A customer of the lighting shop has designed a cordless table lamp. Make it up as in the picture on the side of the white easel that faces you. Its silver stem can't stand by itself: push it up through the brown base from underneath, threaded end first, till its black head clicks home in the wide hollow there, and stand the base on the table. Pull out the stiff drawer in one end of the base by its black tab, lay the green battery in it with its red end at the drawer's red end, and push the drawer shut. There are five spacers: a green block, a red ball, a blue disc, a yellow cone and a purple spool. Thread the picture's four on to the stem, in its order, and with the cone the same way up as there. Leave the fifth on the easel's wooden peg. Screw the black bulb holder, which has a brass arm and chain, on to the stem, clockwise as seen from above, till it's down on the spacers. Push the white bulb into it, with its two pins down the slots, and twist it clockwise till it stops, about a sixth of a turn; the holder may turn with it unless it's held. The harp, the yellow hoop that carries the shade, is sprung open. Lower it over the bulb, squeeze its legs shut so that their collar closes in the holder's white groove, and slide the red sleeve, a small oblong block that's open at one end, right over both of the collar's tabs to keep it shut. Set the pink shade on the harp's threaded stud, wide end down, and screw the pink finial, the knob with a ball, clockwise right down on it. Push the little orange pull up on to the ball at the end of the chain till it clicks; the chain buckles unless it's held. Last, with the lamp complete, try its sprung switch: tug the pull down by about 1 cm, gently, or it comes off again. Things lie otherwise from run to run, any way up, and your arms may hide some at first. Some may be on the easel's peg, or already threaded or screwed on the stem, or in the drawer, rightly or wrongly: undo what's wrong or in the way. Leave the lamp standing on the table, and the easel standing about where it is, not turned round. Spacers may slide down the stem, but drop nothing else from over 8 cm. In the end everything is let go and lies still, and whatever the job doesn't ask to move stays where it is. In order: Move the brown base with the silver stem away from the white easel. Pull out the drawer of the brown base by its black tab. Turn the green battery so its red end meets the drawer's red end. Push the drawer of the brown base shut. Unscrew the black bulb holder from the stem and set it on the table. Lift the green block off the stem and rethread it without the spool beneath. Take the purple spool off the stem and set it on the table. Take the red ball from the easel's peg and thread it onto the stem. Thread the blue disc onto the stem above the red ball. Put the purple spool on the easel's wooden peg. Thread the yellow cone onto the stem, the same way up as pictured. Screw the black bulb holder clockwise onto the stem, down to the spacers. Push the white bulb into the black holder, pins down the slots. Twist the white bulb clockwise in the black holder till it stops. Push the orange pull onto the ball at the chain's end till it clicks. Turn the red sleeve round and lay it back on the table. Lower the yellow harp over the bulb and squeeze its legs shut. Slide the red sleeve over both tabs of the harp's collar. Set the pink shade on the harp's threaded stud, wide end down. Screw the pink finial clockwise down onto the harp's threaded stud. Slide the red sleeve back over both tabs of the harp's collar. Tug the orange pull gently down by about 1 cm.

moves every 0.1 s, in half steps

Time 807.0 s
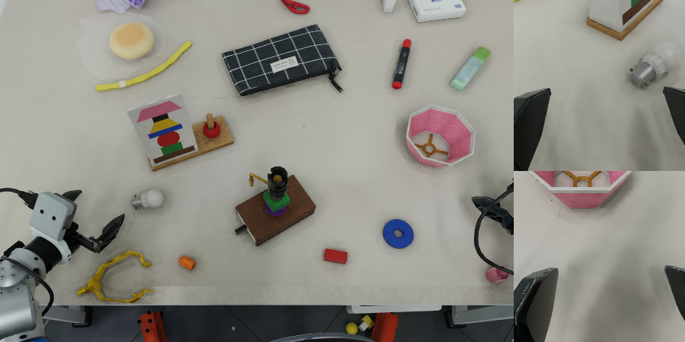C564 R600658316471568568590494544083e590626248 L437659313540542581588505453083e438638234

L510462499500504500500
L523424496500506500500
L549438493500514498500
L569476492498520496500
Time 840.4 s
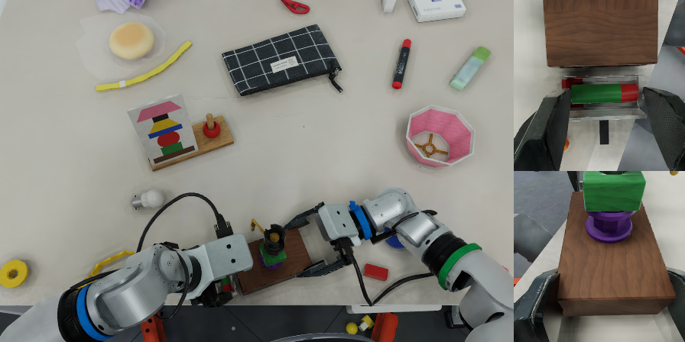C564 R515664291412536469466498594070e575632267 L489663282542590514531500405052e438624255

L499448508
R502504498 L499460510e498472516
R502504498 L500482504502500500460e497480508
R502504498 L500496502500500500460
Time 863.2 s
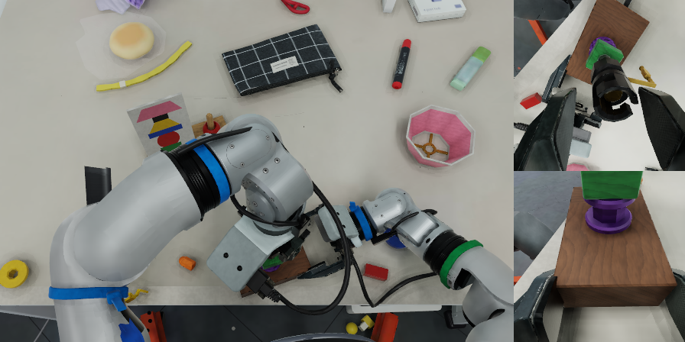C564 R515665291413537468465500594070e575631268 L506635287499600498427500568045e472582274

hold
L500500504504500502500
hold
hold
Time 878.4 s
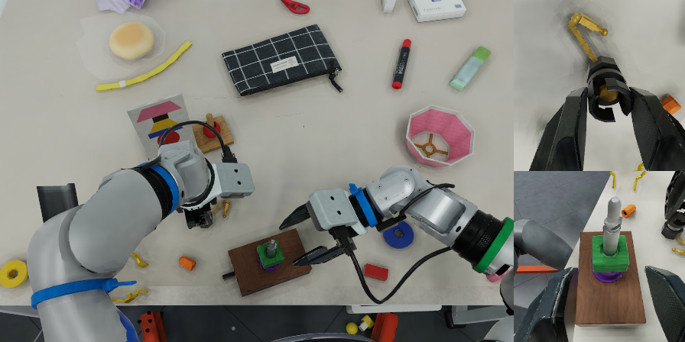C564 R513647290418549470466500594053e581618270 L478662307504600499524498403029e464589275

L508502501
L508502499
L508502499
L508502499
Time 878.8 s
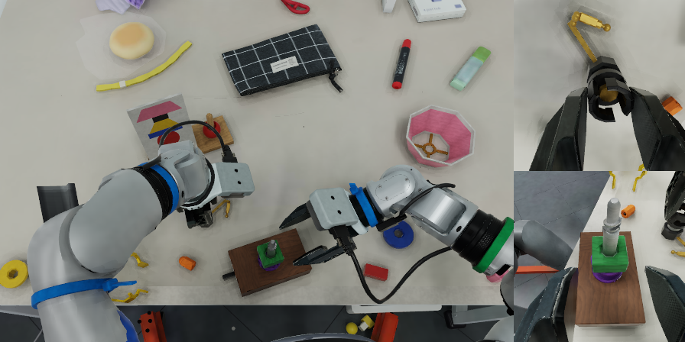C564 R513647290418549470466500594053e581617270 L478662308504600499524498403029e464589275

L508502499
L508502499
L508502499
L508502499
L508502499
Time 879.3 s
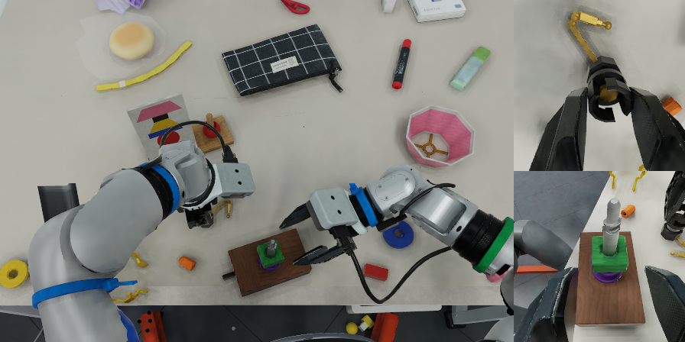C564 R513647290418549470466500594053e581617270 L479662307504600499524498403029e464589275

L508500499
L506500499
hold
hold
L502500498500500498516
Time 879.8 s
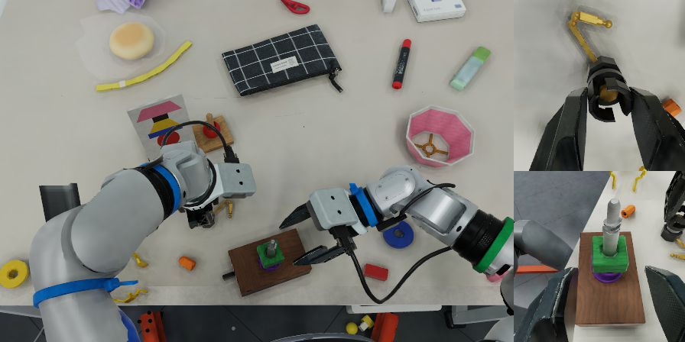C564 R513647290418549470466500594053e581617270 L479662308504600499523498403029e464589275

L502500498500500498516
L502500498500500498514
hold
hold
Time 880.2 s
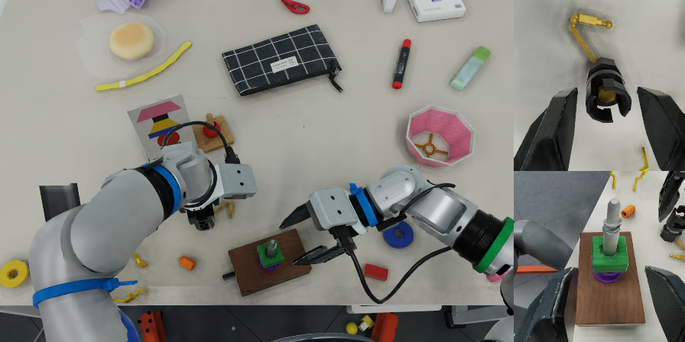C564 R513647290418549470466500594053e581617270 L479662307505600499523498403044e464589275

hold
hold
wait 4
R479516494
R455530485502498500500
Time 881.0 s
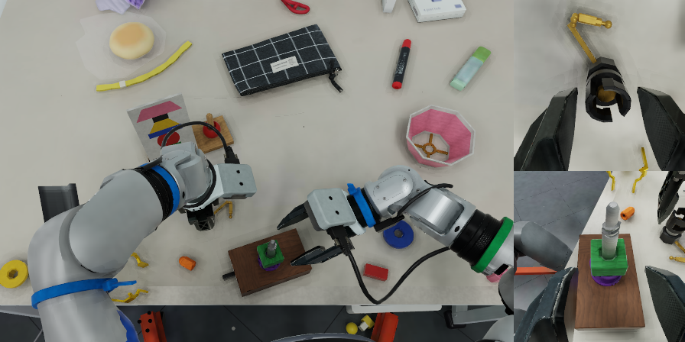C564 R511648289418548470466500594053e580618270 L479662307505600499523498403044e464589275

R452536483
R464534484
R483522492
R495514493
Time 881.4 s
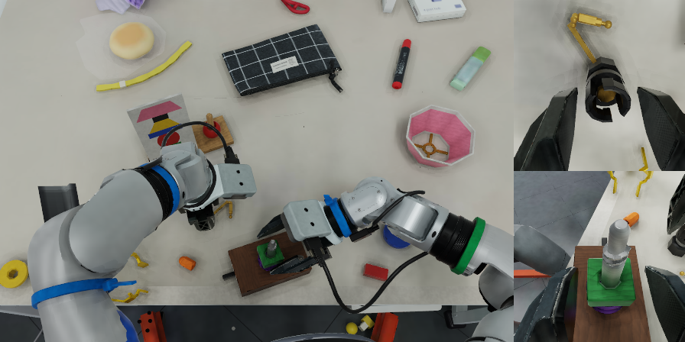C564 R505651288418549470465499594053e577621272 L479662307505600499523498403044e464589275

R500510496500500498460
R500508496500500498460
R500508496500500498461
R500508496498500498469
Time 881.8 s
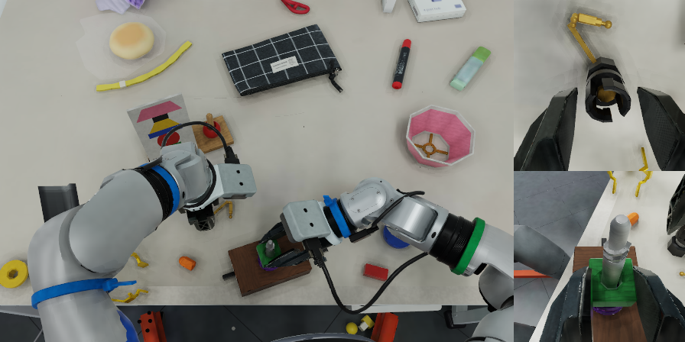C564 R505651288418549471466499594032e577621272 L479662307505600499523498403044e464588275

R502508496498500498469
R502508496498498498469
R502478496 L500464500
R502448496 L498430500
R501422494 L507436489502504486500
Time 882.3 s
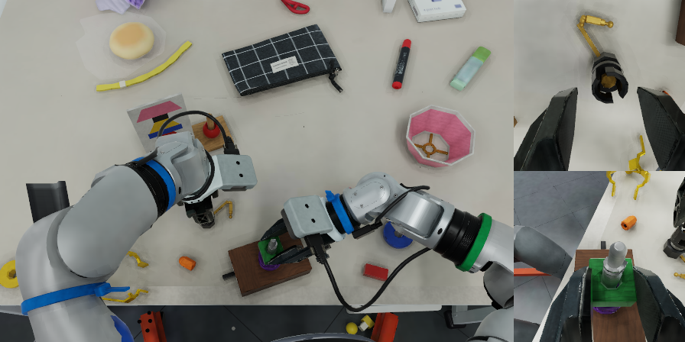C564 R506646288418550471466498594032e578618273 L480655308506600501523500403044e462585273

R499416494 L519466474501506474500
R501418494 L530488465502510464512
R502418496 L542492464506512460512
R530442505 L542494464508512461507
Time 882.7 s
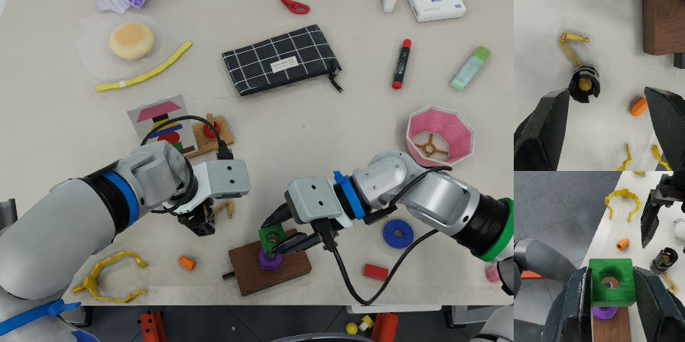C564 R506633288418550471466498594032e579611274 L482652304523597502520497402054e455582269

R557468516 L542496464508510461500
R554488520 L533498471505508472500
R556494524 L531498471505508472500
R560500525 L531496471505508472500
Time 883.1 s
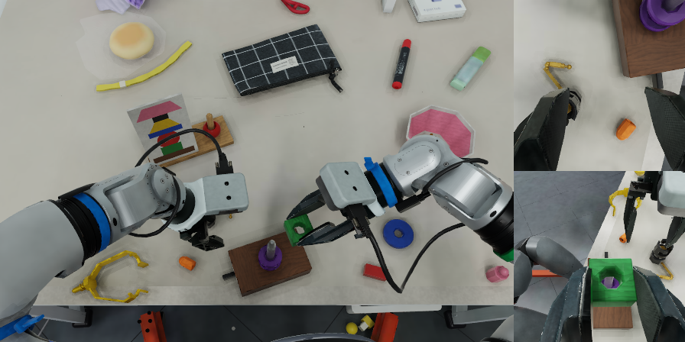C564 R516629290418549469465500594032e582608270 L488651298543590505516498401055e448584264

R561502527502502498490 L529496471505508472500
R536502518 L534494469505508472500
R517502510 L532494467505508472500
R505504507 L530494469507508475500
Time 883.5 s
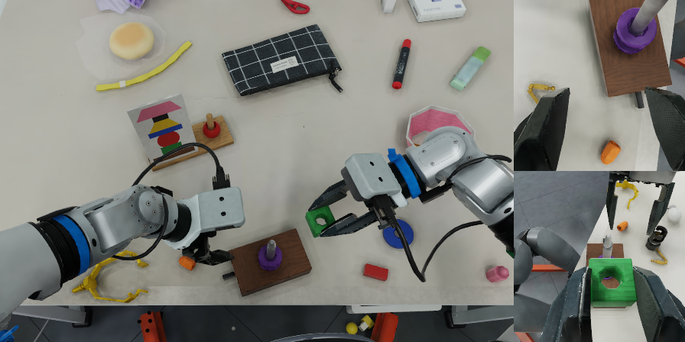C564 R521628292419550469464499593032e584608268 L492650293558581507514499401055e443586261

R503504506 L527494473506508479500
R504504504 L523496476504506482500
R504504504 L520496480504506484500
R504504504 L518496482504506486500
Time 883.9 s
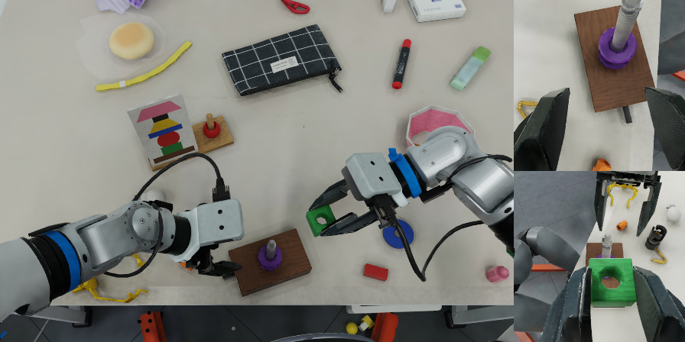C564 R522629292419550470465499594032e584608268 L495649290566575508512500401055e440588258

R504504504 L518496482504506486500
R502504504 L516496482504504486500
R502504504 L514498483501504490500
R502504502 L511498489501504494500
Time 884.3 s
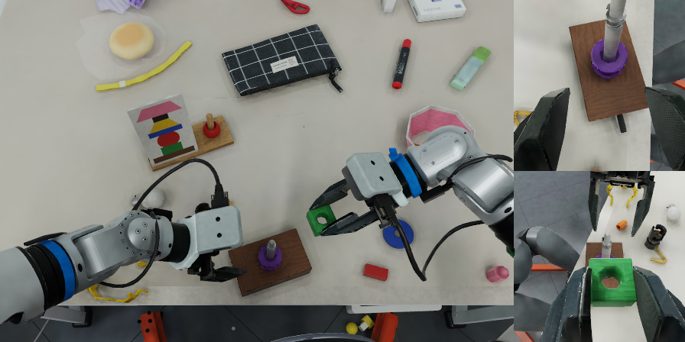C564 R522629292419550470465499594032e584608268 L497649289570570509512501401055e439589257

R502504502 L509500493
R502502502 L507502493
L505502492
L505502492
L505502494
L505502494
L505502494
L507502493
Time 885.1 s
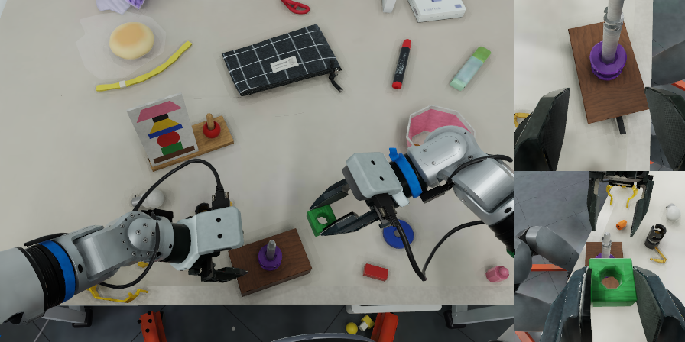C564 R522629293419550470465499594032e584608268 L497649289571570509511502401055e439589257

L507502493
L505502494
L505502494
L505502494
L505500494
L504500496
L504500496
L502500496
L505502494
L505502494
L502502496
L502500496
L502500496
L505502494
L502502496
L502500496
L523520496
L545538497
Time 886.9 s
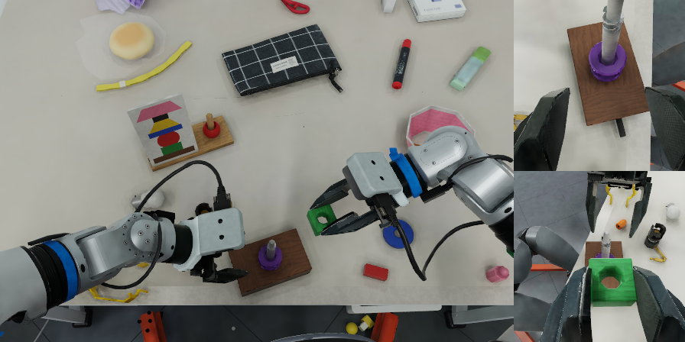C564 R522629293419550470465499594032e584608268 L499651288571570508510501401055e440590259

L556548500
L556544504
L544534507
L534526506
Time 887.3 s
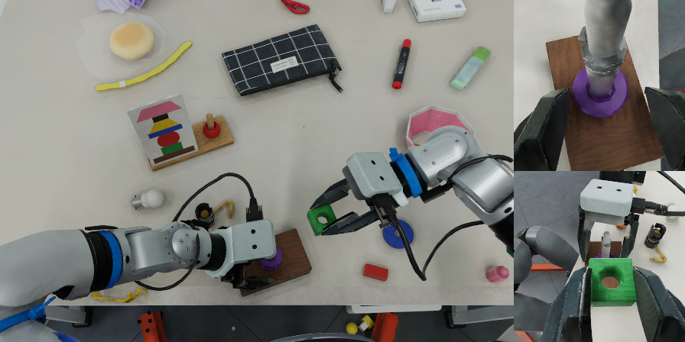C564 R522629293419550470465499594032e584608268 L507659288571570507509501400055e445595267

L517512506
L510504501
L506498501
L506500497
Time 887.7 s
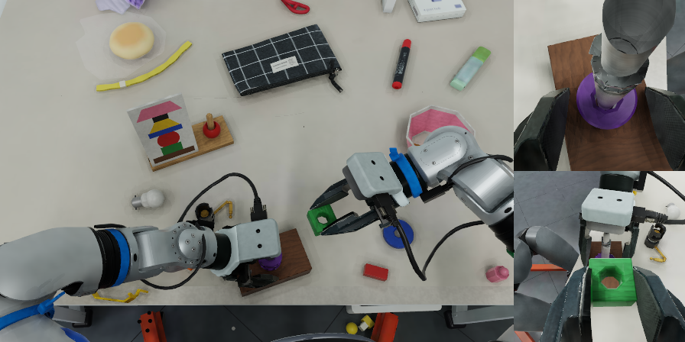C564 R522629293419550470465499594032e584608268 L509660289571570508510502401055e447596268

L504500496498502498460
L504500496498502498460
L504498496498502498460
L504498496498502500466
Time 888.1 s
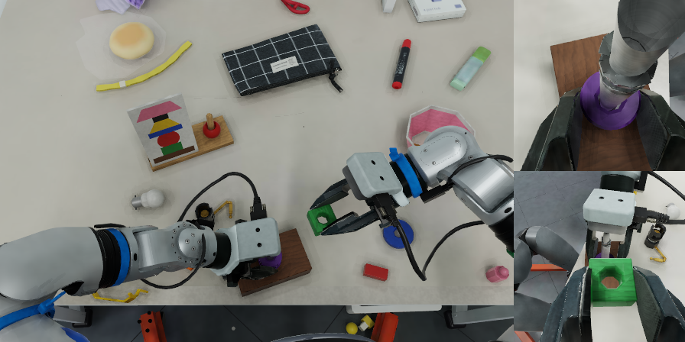C564 R522629293419550470465499594032e584608268 L509660289571570509510502401035e447596268

L505498494498502500466
L504500496500502500466
L504472496
L504444496
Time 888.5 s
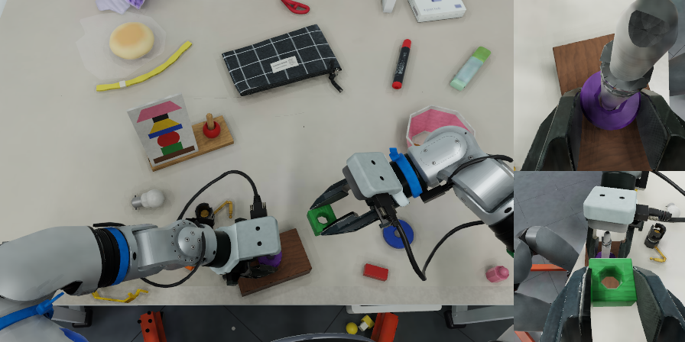C564 R522629293419550470465499594032e584608268 L508657289571570509510503401035e446595267

L505424494
L503424492
L503426492
L503426492
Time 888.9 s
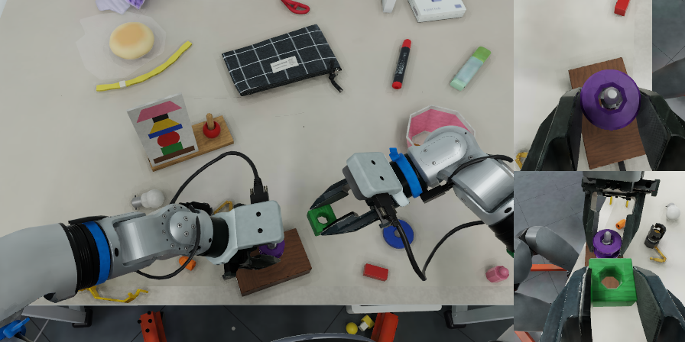C564 R522629293419550470465499594032e584608268 L509644290571570509510503401035e445586263

L503424492
L501424492
L501452492
L503480494
